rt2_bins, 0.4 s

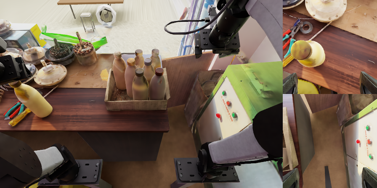R 302 -249 277, 40 -11 -91, -11 -99 7, 73. L 233 389 255, 55 19 -81, 35 -94 2, 73. Camera -97 -19 568, 62 0 -78, -1 -100 -2

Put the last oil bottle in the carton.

0 128 128 128 128 128 128 63 118 156 110 127 127 143 64
